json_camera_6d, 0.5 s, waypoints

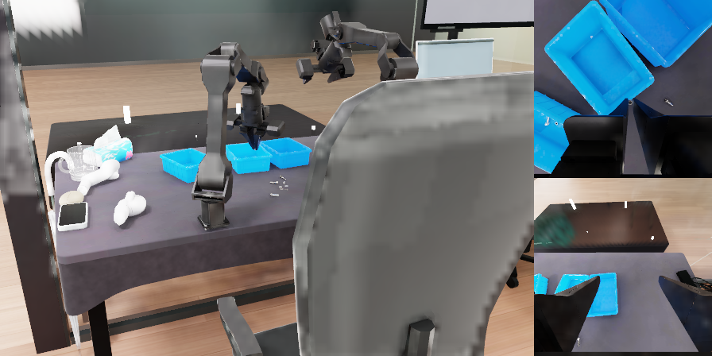R 164 -317 1552, -28 37 89, 93 -11 34, 85. L -38 -99 1487, 5 84 55, 93 16 -32, 5. Camera 521, 0 -94 -35
{"right": {"position": [0.164, -0.317, 1.552], "rotation": [-0.223, -0.922, 0.317, 0.934, -0.110, 0.340], "gripper": 0.085}, "left": {"position": [-0.038, -0.099, 1.487], "rotation": [0.357, -0.525, 0.773, 0.933, 0.156, -0.324], "gripper": 0.005}}

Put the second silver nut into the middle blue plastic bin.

{"right": {"position": [0.164, -0.317, 1.551], "rotation": [-0.224, -0.922, 0.316, 0.934, -0.110, 0.340], "gripper": 0.085}, "left": {"position": [-0.046, -0.112, 1.498], "rotation": [0.359, -0.537, 0.763, 0.932, 0.163, -0.324], "gripper": 0.000}}
